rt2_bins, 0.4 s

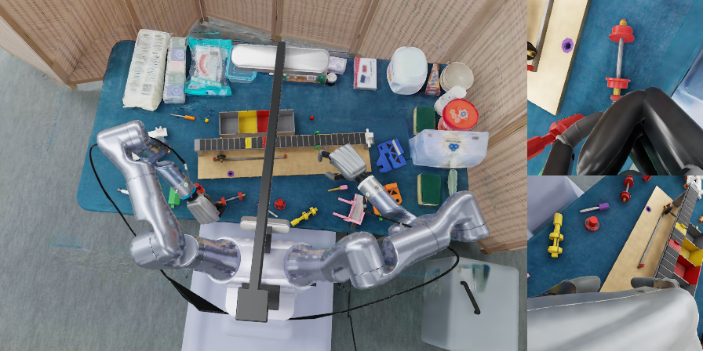R 319 -169 164, -7 61 -79, 75 55 36, 38, tips -13 96 122, -23 133 135, -28 81 85, -45 82 78, -63 85 73. L 187 187 43, 41 -11 -91, -83 -44 -32, 23, tips -5 93 119, 14 119 146, 16 84 79, 34 89 74, 51 87 66. Camera -70 -10 1304, 29 3 -96, 9 -100 0

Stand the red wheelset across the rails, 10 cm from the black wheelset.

0 128 128 128 128 128 128 148 128 127 129 128 128 128 128 128 128 128 128 128 128 128 128 130 130 123 129 130 121 183 128 128 128 128 128 128 128 128 128 128 128 128 128 128 128
